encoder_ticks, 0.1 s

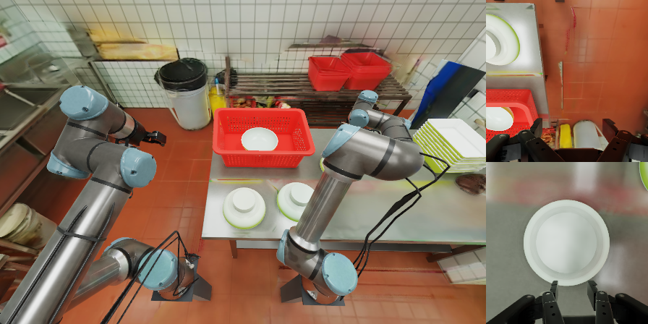R joints 59 -56 75 -108 -90 -37, 676 -546 137, 0 0 -100, -11 99 0, 47. L joints 73 -126 111 -102 -82 -15, 374 365 430, 47 1 -88, -1 100 1, 88. Camera -112 10 932, 63 2 -78, 2 -100 -1
2724,1408,2898,815,1020,1628,47,2881,618,3310,884,1118,1880,88

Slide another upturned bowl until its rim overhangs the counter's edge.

2721,1419,2911,791,1020,1626,65,2881,618,3310,884,1118,1880,88
